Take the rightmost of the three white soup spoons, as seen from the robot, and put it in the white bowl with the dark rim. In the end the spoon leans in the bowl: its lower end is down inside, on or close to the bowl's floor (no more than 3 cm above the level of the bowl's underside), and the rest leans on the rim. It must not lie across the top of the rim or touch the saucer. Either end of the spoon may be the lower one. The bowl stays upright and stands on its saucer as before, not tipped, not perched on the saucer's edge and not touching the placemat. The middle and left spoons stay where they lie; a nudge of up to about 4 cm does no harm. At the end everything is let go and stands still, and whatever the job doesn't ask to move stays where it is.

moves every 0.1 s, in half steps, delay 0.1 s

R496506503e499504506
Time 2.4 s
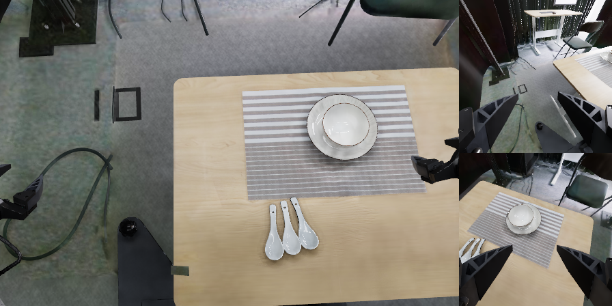C571 R603706317477584549591500542080e627596231 L397704309527561575594498467080e442663212

R484522511496506501500e497518521
R465546520492512501500e494536539
R443568522488514500500e487552559
R424586517482516499500e479566570
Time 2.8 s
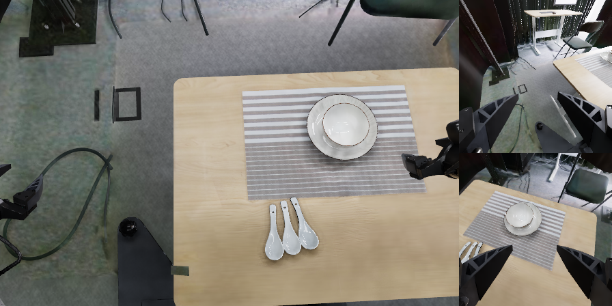C571 R599712319480586547593501536080e626600236 L397704309527561575594498467080e442663212

R404596506477516498500e466576578
R385600490473512496500e455582582
R370600473468508493500e440586581
R363592456466504491500e429584576
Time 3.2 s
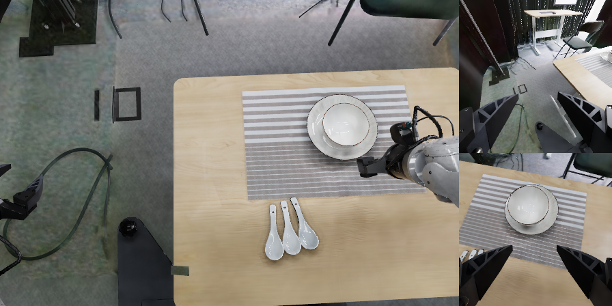C571 R580731319489594533597503524080e618615251 L397704309527561575594498467080e442663212

R357576444466498491500e422578567
R366560437468494491500e420570558
R376546435472492490500e422560545
R397532440478490491500e431548534
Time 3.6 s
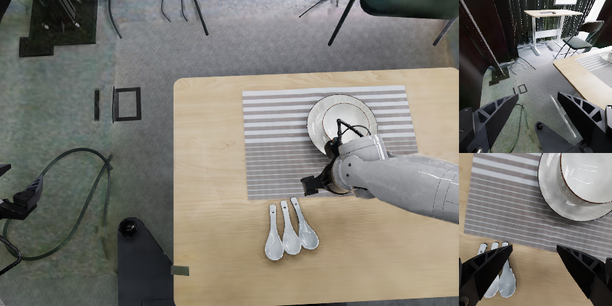C571 R554745308496599511597501524080e604630264 L397704309527561575594498467080e442663212

R419520452483490495500e445534523
R454510469489494496500e465520512
R482504487e487508504
R497502496
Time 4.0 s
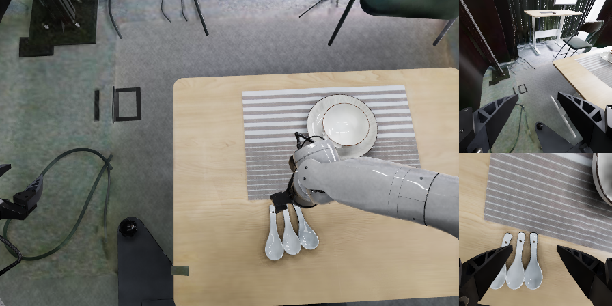C571 R541749300500600501596500529080e594636268 L397704309527561575594498467080e442663212

hold
hold
hold
hold
R500508498500500500472
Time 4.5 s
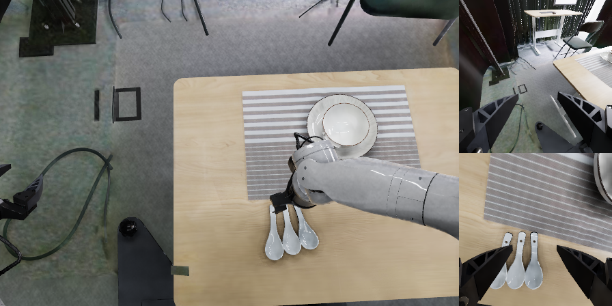C571 R541749300500600500596500529080e594636268 L397704309527561575594498467080e442663212

R500514500500500500472
R500516498500500500484
R500516500500500500469
R500514500500500500471
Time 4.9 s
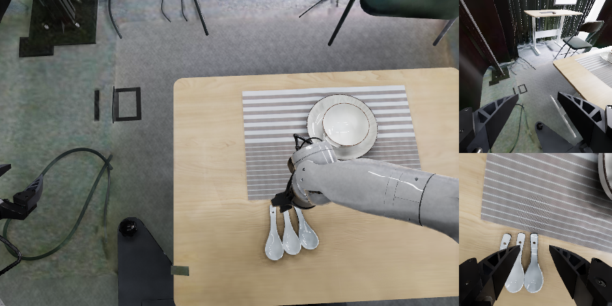C571 R541751300500600500596500529047e593637269 L397704309527561575594498467080e442663212

R500514500500500500483
R500512498
R500512498
R500510500
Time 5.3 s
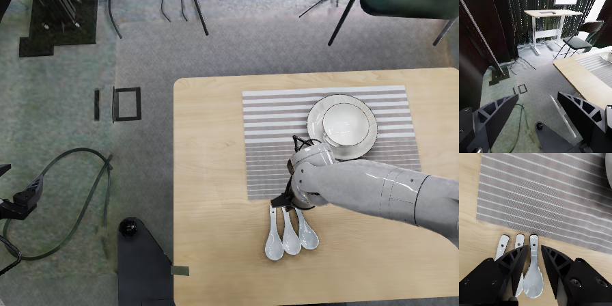C571 R541754300500600500596500529024e591638269 L397704309527561575594498467080e442663212

R500510500
R500508500
R500508498
R498508500
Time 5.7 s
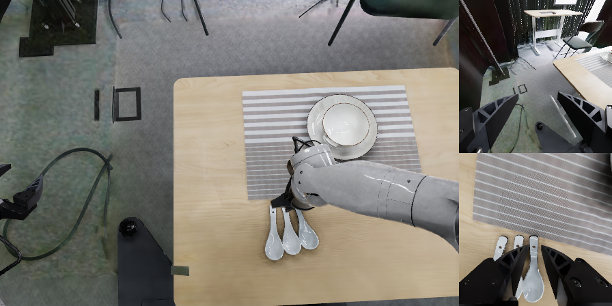C571 R541755300500600500596500529024e590639269 L397704309527561575594498467080e442663212

R500510500
R500508500
R500508498
R498508498
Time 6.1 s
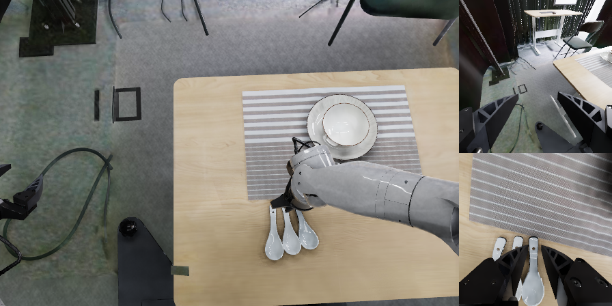C571 R541757300500600500596500529024e590640269 L397704309527561575594498467080e442663212

R500510498
R500510500
R500506500
R498502500500500500477
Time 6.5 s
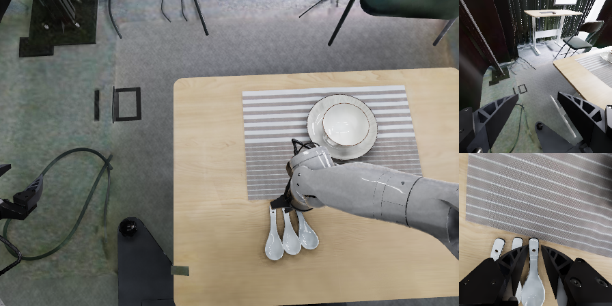C571 R541758300500600500596500529024e589640269 L397704309527561575594498467080e442663212

R500502500500500500477
R500502498500500500486
R500502498500500500486
R500502500500500500486
hold
R500500498
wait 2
R500482500
R500464502
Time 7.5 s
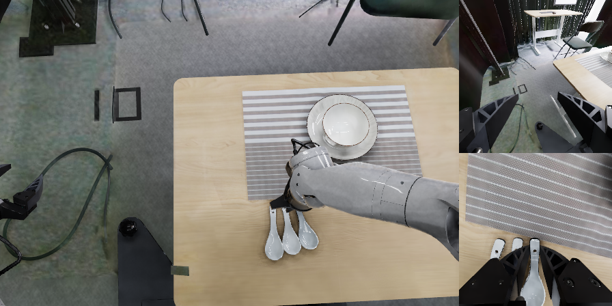C571 R541758299500600500596500530016e589640269 L397704309527561575594498467080e442663212

R505432515507500503490
R510410527513500504490
R516404536513500504490
R519408543513500506490
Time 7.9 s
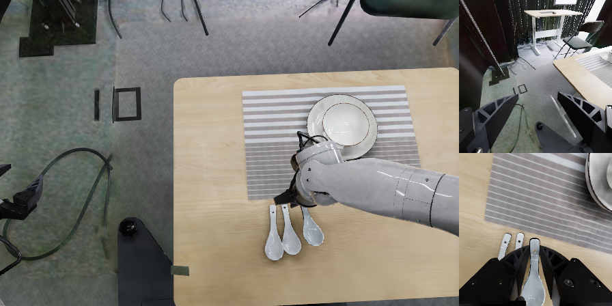C571 R542745301499600504595500530016e597634267 L397704309527561575594498467080e442663212

R525414555515502506490
R530420560515502504490
R519450540508500501490
R507480515
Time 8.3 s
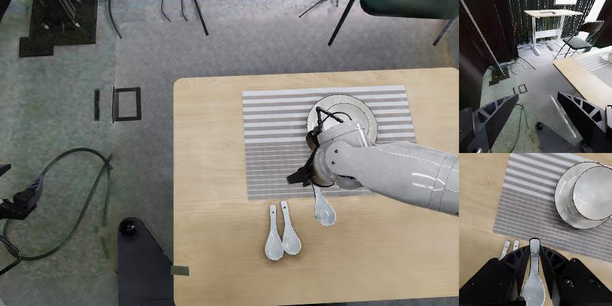C571 R546730311496599513596500529016e605626266 L397704309527561575594498467080e442663212

hold
hold
hold
hold
R501498504
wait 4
R504502512502500502490e500500502
R511508545505502503490e495498507
R526512585511502504490e486498516
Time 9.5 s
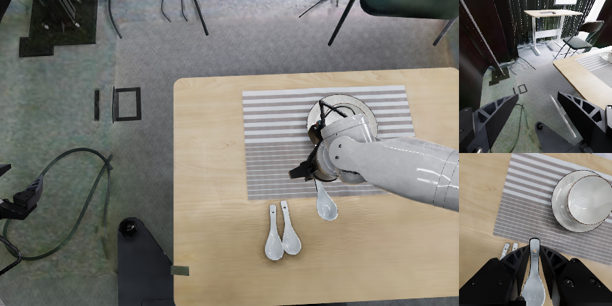C571 R547729314495599514596500529016e605625266 L397704309527561575594498467080e442663212

R541512615515502504490e482498523
R557508626515502504490e478496528
R568502629514500502490e475494531
R572494618512500500490e474494529
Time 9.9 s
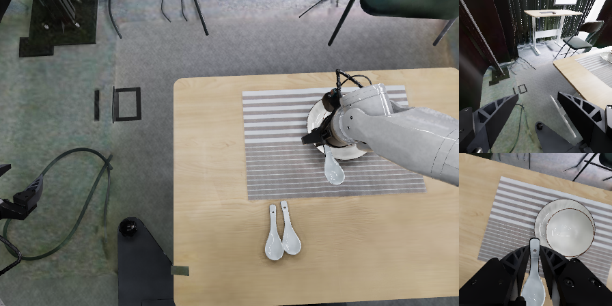C571 R556730337491597524596501529016e602624271 L397704309527561575594498467080e442663212

R568490596508500501490e476494526
R556488572e481494519
R537490543504500499490e488496512
R513496516e497498505
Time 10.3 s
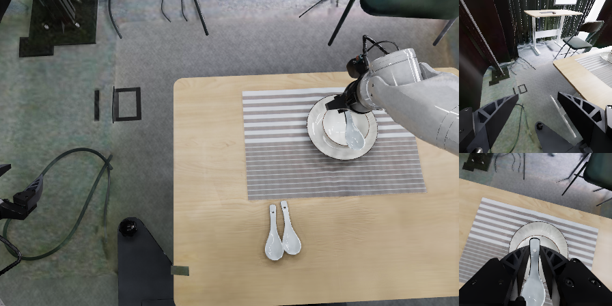C571 R568728354491595529596500529016e598623275 L397704309527561575594498467080e442663212

hold
hold
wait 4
R498502511504500501490
R495502519509500503490
